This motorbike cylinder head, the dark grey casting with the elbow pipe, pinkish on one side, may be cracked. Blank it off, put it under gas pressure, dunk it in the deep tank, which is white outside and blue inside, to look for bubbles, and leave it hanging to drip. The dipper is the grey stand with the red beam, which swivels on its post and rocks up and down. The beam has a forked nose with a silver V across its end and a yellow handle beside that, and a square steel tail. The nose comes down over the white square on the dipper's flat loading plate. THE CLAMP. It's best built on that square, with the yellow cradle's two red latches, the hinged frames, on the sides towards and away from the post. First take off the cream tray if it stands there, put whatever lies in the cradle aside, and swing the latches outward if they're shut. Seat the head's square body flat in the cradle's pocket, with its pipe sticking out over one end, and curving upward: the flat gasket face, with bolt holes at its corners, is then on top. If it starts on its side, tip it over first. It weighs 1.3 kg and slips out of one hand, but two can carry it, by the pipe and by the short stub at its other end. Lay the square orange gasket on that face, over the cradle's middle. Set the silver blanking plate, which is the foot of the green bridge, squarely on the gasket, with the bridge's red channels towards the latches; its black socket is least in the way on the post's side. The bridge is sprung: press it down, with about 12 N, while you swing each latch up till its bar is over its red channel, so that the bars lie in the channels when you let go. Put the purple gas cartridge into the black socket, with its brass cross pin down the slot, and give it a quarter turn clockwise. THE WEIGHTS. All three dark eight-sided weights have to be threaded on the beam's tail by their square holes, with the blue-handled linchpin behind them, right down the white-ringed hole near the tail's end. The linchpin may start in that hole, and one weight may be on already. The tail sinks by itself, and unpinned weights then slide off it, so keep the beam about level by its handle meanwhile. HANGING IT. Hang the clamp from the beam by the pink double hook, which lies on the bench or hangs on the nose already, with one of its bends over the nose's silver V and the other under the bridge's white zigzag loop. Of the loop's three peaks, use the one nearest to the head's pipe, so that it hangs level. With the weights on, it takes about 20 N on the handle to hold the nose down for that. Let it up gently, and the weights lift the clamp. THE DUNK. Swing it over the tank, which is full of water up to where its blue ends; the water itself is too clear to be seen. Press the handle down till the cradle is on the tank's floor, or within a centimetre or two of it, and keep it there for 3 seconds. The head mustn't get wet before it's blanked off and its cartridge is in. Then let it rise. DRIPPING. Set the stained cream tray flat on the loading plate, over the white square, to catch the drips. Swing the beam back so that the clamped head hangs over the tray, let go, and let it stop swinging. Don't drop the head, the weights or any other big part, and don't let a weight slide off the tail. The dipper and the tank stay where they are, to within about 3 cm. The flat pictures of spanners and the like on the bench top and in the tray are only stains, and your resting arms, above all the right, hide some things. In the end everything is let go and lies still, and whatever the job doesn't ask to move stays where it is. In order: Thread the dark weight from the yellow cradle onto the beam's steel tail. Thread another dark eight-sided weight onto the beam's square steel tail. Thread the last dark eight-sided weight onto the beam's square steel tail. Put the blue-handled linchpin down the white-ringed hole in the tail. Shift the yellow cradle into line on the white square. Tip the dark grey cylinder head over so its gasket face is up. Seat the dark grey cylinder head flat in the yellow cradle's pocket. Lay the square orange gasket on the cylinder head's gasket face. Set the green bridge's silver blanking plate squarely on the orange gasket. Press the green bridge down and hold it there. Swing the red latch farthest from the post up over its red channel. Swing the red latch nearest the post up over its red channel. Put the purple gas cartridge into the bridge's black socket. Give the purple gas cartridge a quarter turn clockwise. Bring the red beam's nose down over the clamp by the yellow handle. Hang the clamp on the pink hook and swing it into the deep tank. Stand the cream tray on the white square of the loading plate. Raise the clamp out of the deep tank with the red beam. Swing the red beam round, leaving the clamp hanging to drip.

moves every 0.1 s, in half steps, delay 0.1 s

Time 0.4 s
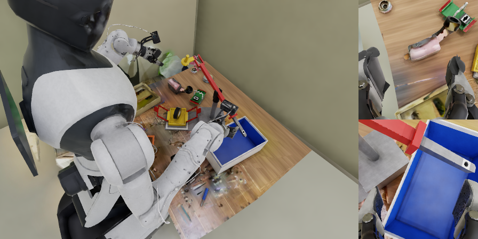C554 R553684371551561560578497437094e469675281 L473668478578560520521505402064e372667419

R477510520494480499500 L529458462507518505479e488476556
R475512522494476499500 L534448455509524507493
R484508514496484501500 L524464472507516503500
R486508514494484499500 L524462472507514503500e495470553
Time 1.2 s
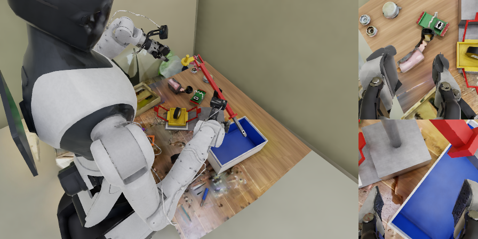C554 R544688379534566567592492461094e476673279 L483652463577563506497514401043e373656439

R477510520494478499500 L529458464507518505500e510444569
R475512522492476499500 L533448459509522507500
R486508514494486499500 L522464473507514503500
R484508514494484499500 L525462474506514501500e518454544
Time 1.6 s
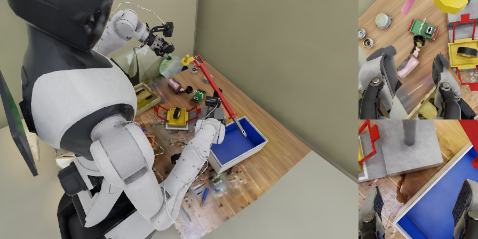C554 R540689382526568569596490474094e479673279 L488645456575566499485517403043e377649448

R477510520494478499500e534488495 L527460464507518505500e526440553
R475510524492476497500e538488497 L533448461509522505500
R486506514493484497500 L522464473507514503500
R484506514496484499500 L524462472507514503500e533454532
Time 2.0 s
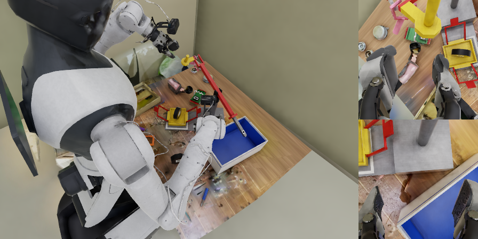C554 R535691386517571568599488489094e485671280 L494637448573568493471520406043e384639457

R478510517494480499500 L529458464507518505500e541442535
R475512522492476499500 L535446461509520505500
R484508516494484499500e531488504 L524462472507514503500
R479510521493480497500e537484507 L512480488502506500500e502464516
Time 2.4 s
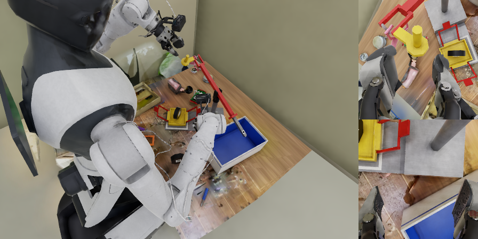C554 R530693389508574567599487503094e490670282 L499629441569571487460523411043e391632461

R466514529490468497500 Le478462517
R459516536490462497500 L497502507
R463514536490462497500 L498500502
R459516536488462498500e558472536 Le481470511
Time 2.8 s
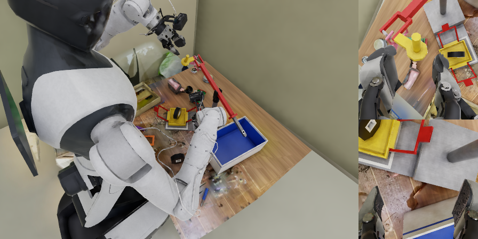C554 R522697395492578562595487529094e497666287 L499629441569571487459523412043e391627464

R461514538488462498500e562464538 Le478462513
R465516535487462496500 L499500506
R465516535489462495500
R459514538489462495500e542466557 Le483470508
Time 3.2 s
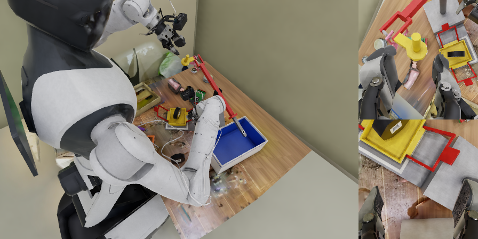C554 R513700402478583551583489555094e506661296 L500628441569571487459523412043e389623465

R461514536487462496500e547458560 Le477464511
R463514536487460496500 L499500504
R463516538487462496500
R479508523493478497500e524466543
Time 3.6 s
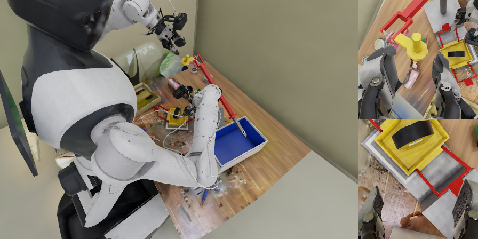C554 R506703408469587538567492574094e512656307 L499629441569571487459523412043e388620466

R481506521494482499500e537448533 Le485474506
R484510518492478497500 Le485472506
R481510521493476495500 L499500504
R493506511495486495500
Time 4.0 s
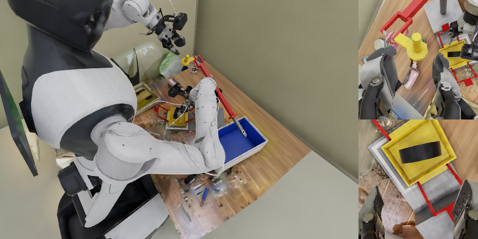C554 R499705413463589528553496585094e518645317 L499629441569571487459523412043e386617466

R497506507495490497500e522446529
R491504509496488499500e521440533
R495504511495488495500 Le490480503
R497504510495490497500 Le490480503
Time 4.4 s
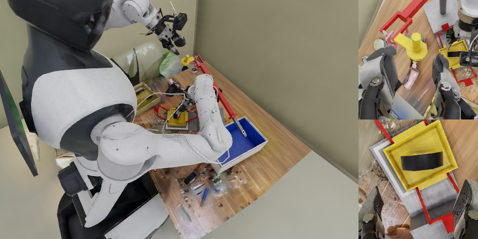C554 R498706414463590522546497589094e522634323 L500629441569571486459522412043e386616467

R491504509498490498500e507450533
R497502507497490496500
R499504506495490497500
R499504506498494498500e498462529
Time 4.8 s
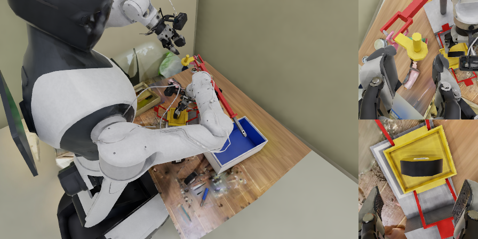C554 R495707416461590518540499592094e523627329 L499629441569571487459523412043e385614467

R505500503
R504500501
hold
hold
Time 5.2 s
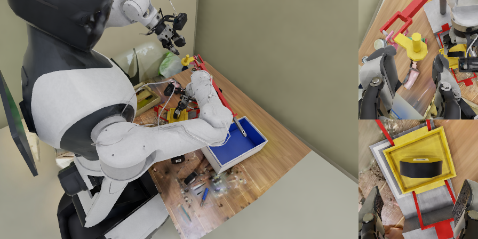C554 R495707416462591517539499592094e522625331 L499629441569571487459523412043e386615467

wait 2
R497526505 L516518498
R493548507 L528532498
R490542501 L521530495
R490536501e489498520 L518526495
R494534503e489490524 L520524495500500498500
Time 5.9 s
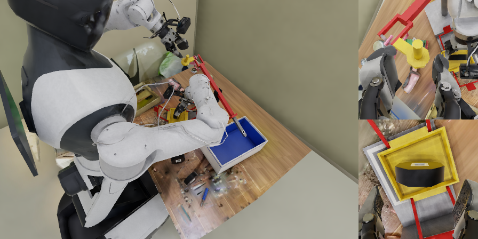C554 R494714418461590518539499592094e520627334 L504633441569571487460523411043e388616467

R500534500 L518526495
R500526500 L512520496
R496522501 L512516496
R496520499e492490517 L510514497
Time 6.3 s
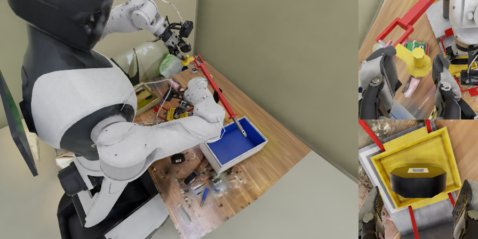C554 R494720418462591517539499592094e519626336 L507637441570570487460523411043e390618466

R496516501e493484519 L508514497
R504514497 L508512497
R502514500 L510512497
R498514500 L510512497
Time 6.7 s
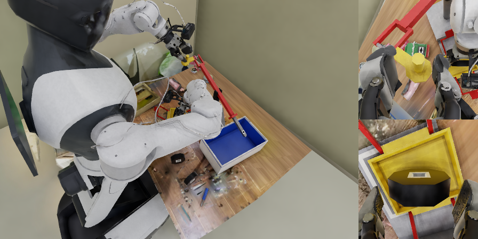C554 R493722418462591517539499592094e518625339 L509638440570570487460523411043e391619466

R496512501e492490515 L506510497
R498506500498500500460e494488515 L502508498500500500468
R506502497498498498460 L500504498500500500468
R504500499500500500460 L500504498500500500479
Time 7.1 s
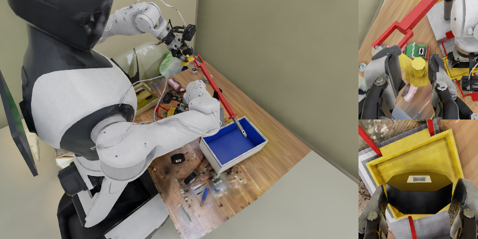C554 R493724418461591517539500592081e517625340 L510640440570570487460523411024e392620466

R502500500500500500460 L500500502500500500494
R502500500500500500460 L500500502500500500494
R500500500500500500460 L500500502500500500494
L500500500500500500504
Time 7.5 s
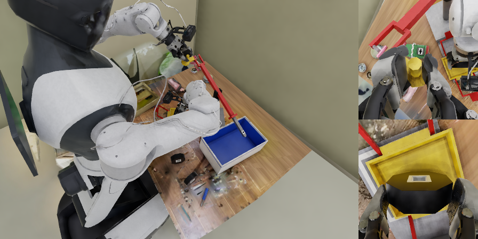C554 R493724418461591517539500592079e517624340 L510640440570570486460523411016e392620466

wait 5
R501470494500502500490 L501504504500500500507
R502442488500506500490 L501508508500498498500
R500448498 L501506506
R500450486502508502490 L501512510498498498500
R501452462500516500490e536446454 L504516514497500496500
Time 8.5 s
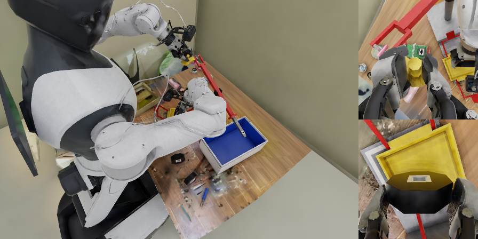C554 R494717414463591517543501590079e522618334 L510641441571569487461523411016e391620466

R505442451502518500490e540438440 L505520518497498494500
R506444447502518500490 L505522520495496495500
R504446443500520500490 L507524521495496495500
R502448443500520500490 L508524525495498495500
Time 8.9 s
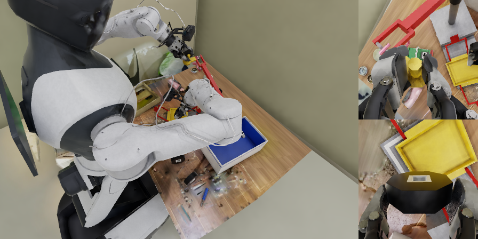C554 R496707403467592523557500582079e529609322 L512643445575565486463523410016e389622465

R504448443500520500490 L508524525493498495506
R506450443500522500490 L510524527493496495500
R506450443502522500490 L510524527493494493500
R508452442502522502490e508484412 L512524527493494495500
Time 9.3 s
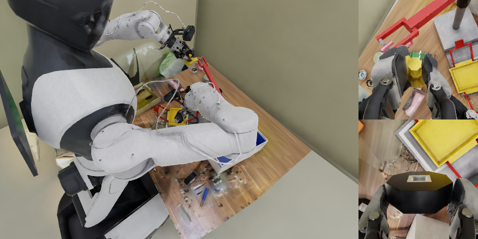C554 R498698392471592527569500572079e532602307 L514646449579559484466521408016e387624465

R510454440500522502490e503490411 L512524527493496495500
R510454444502522500490 L514524526493496495500
R508452446502522500490 L514524526492494497500
R512454442502524500490 L516524526492494497500
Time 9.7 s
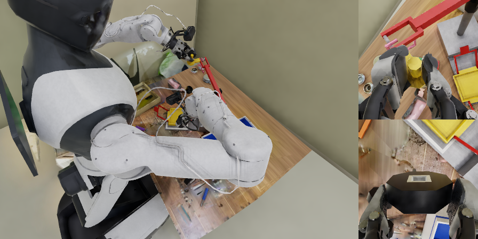C554 R500692381476592530579501561079e532600292 L517649453581556483468519407016e387626464

R514458439502524500490 L516522524493494497500
R514460439502524500490 L516522524493494497500
R514462441500524500490 L516522524492496497500
R516462441500524500490 L518524524492496497500
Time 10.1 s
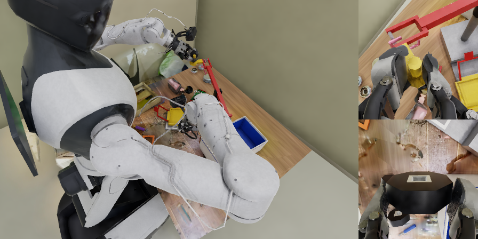C554 R504685368482592534589501546079e528599274 L520652457584552483471515405017e389628463

R516462441502522500490e454526408 L518524524492494497500e515522490
R516462441502524500490e447532409 L517524522492494499500e517522490
R516462443502524500490 L519524521490494499500
R522462444502524498490 L521522521490494499500
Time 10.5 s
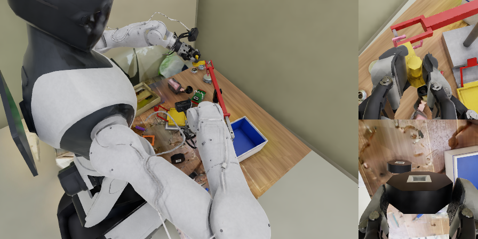C554 R508678353488593535596501528079e517604254 L525656460585549481474509404017e392632461

R529462447504524497490 L521522519490494499500
R531464449504524497490 L519520520492494499500
R542470458504522497490 L521520517492494499500
R555472464504520497490 L521520517492494501500
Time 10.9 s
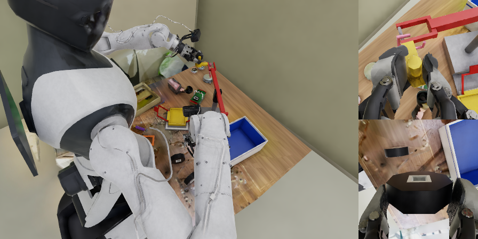C554 R514673343495593536599500514079e507609243 L528660463586547481476504403017e396634460

R562474467502520500490 L521518517492494501500
R567480474502520500490 L516516514492496501500
R564484485502516498490 L514512512494496501500
R555488490502512498490 L510510511
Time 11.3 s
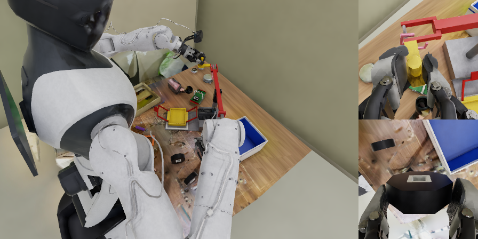C554 R527669336500593536600500499079e501612239 L533663464587546480479498402017e400635459

R544488494502508498490 L507508509498498500500
R530490496 L505504509
R523490507502502498490 L503502508498498502500
R519492518502502500490 L503502508
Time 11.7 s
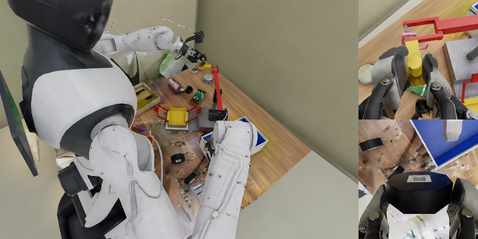C554 R534668334502593536600500494079e502611240 L534664465586546479479496402017e402636458

R517492520502502500490 L503502508
R512494516 L501500508
R512496514502502498490 L501500506
R510496515 L501500506
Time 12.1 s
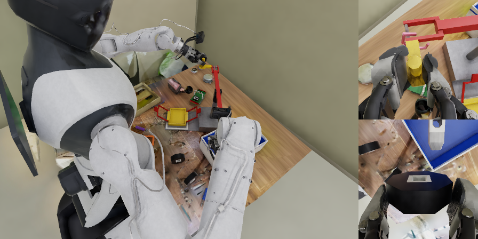C554 R536668337503593536600500493079e505610241 L534664465586546479479496402016e403636458

R510496513502502500490 L501500508
R510496513 L503500508500496500500
R508496511 L501500506
R503496508 L501500506
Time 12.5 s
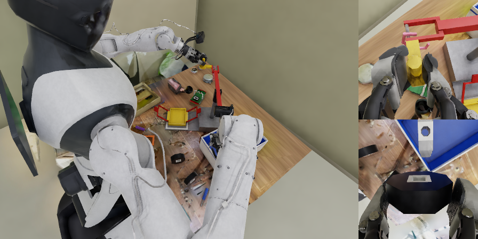C554 R538668338504593536600499492079e506609243 L534664465586546480480496402016e403636458

R499496506 L499500506
R499496506 L499500506
R499496506 L499500506
R499496504 L499500506
R501498504 L499500506
L499500506
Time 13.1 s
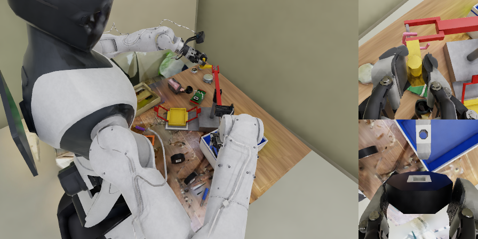C554 R538668339503593537600500492079e507608243 L534664465586546480480496402016e403636458

L499500506
L499500506
L499500506
R503496504 L499500506
R505494509498500500490 L499500506
R508492511 L499500506
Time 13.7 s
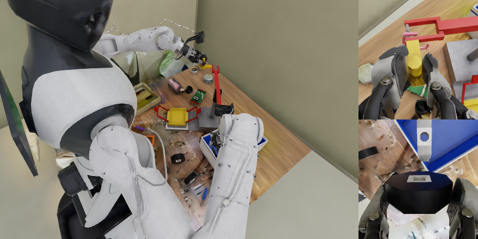C554 R538667340503593536600500492079e508608244 L534664465586546480480496402016e403636458

R508492511498498498490 L499500506
R507494509 L499500506
R507494509 L499500506
R506498511 L499500506
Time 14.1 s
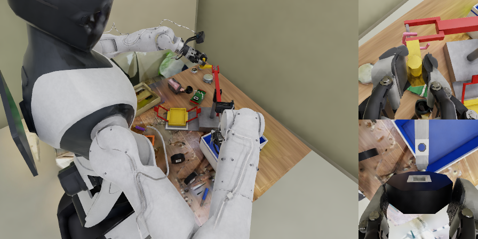C554 R539666342503593535600499493079e510606246 L534664465586546480480496402016e403636458

R504498514 L499500506
R502500514 L499500506
R502502512 L499500506
R502504512 L499500506
